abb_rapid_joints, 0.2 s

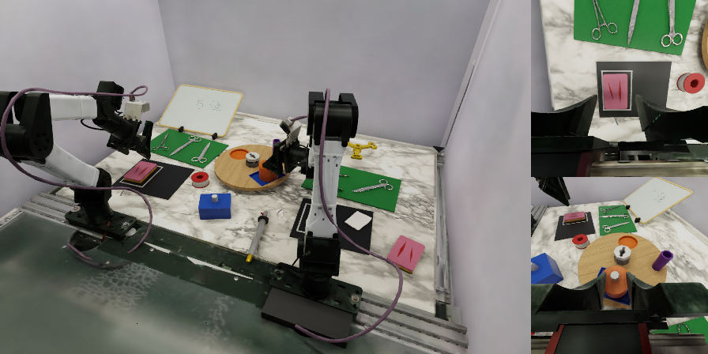R joints 15 112 42 53 -60 -15, 359 -59 84, 24 96 -15, 97 -24 -1, 43. L joints 16 54 31 -27 9 10, 238 354 90, 64 3 -77, 5 -100 0, 80. Camera -473 -370 673, 75 29 -59, 37 -93 0
T_ROB_R: MoveAbsJ [15.4,112.5,42.4,53.2,-59.7,-14.6], vmax, fine, tool0;
T_ROB_R: g_MoveTo 42.5;
T_ROB_L: MoveAbsJ [15.8,54.5,30.8,-27.1,8.9,10.4], vmax, fine, tool0;
T_ROB_L: g_MoveTo 80.3;

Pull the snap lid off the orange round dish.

T_ROB_R: MoveAbsJ [15.4,112.4,42.4,53.1,-59.8,-14.7], vmax, fine, tool0;
T_ROB_R: g_MoveTo 0.0;
T_ROB_L: MoveAbsJ [15.8,54.5,30.8,-27.0,8.9,10.4], vmax, fine, tool0;
T_ROB_L: g_MoveTo 81.5;
